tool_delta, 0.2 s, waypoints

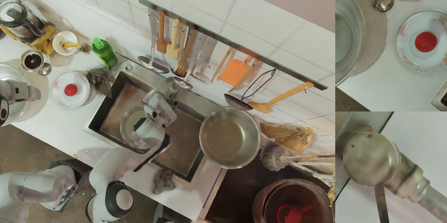R 31 1352 260, 65 8 76, -43 -79 44, 65. L -594 1107 210, 0 100 0, 99 0 14, 77. Camera 1629, 0 99 15, 100 0 0

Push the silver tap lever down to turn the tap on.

R509500502499503501499 L500500500500500500501
